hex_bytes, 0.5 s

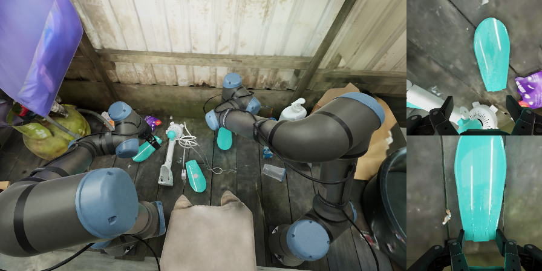R 111 934 635, -2 100 -4, -99 -2 10, 54. L -244 887 504, 17 97 15, -65 -1 76, 87. Camera 983, -1 86 52, 100 1 0

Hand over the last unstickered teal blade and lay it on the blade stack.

8CE91E7DE7C9885A0B8077067AE79582586B8CC002
